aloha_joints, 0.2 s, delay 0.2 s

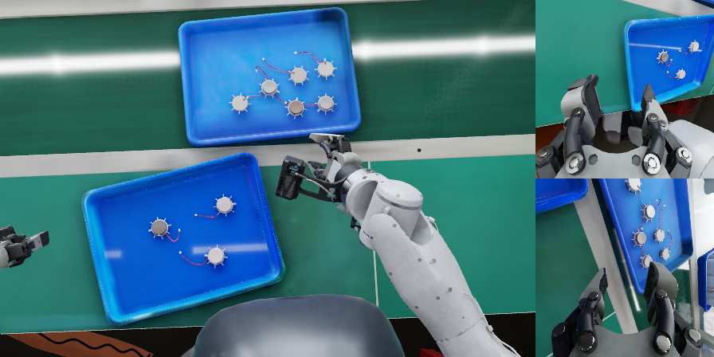R joints -77 -69 64 -101 -110 -38 34, 462 -90 87, 61 40 -69, 79 -26 55, 51. L joints 102 -56 -120 -109 22 -3 -85, 312 408 158, 34 -35 -87, 7 -91 40, 51. Camera 191 12 1294, 18 -1 -98, -5 -100 0
[1.786, -0.971, -2.103, -1.900, 0.393, -0.054, -1.491, 0.43, -1.340, -1.207, 1.116, -1.755, -1.911, -0.661, 0.590, 0.42]

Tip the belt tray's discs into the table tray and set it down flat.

[1.863, -0.869, -2.098, -1.829, 0.268, -0.011, -1.475, 0.33, -1.161, -1.240, 0.924, -1.575, -2.003, -0.662, 0.528, 0.33]
